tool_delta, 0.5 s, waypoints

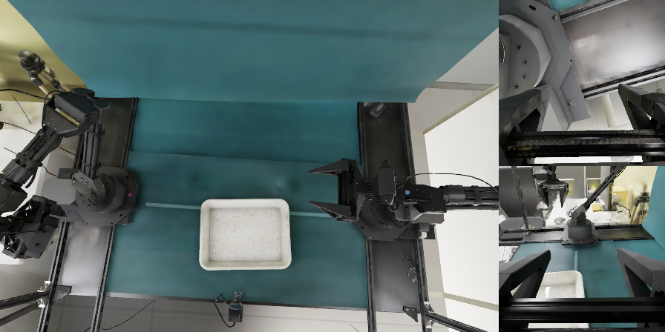R 171 682 142, -100 -4 7, 7 2 100, 69. L -527 805 49, 15 99 -4, -32 1 -95, 69. Camera 987, 1 96 28, 100 -1 0

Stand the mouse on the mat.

R500500500 L430513499498501502500
